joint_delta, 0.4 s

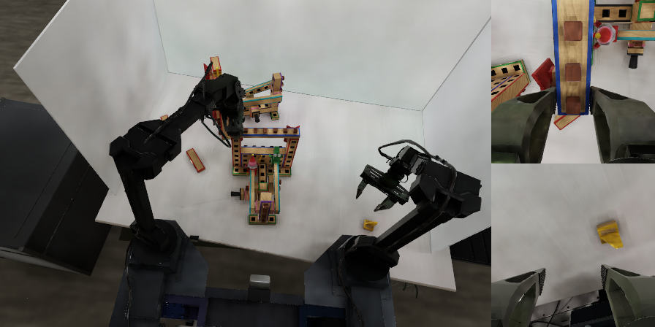R joints -26 0 45 9 62 5, 198 -346 113, -24 24 -94, -60 -80 -5, 61. L joints -26 11 4 -5 72 -118, 366 93 222, 1 -9 -100, -100 -5 0, 31. Camera -197 31 996, 50 3 -87, 7 -100 1

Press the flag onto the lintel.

R390533523552483557501 L497498502499500501469
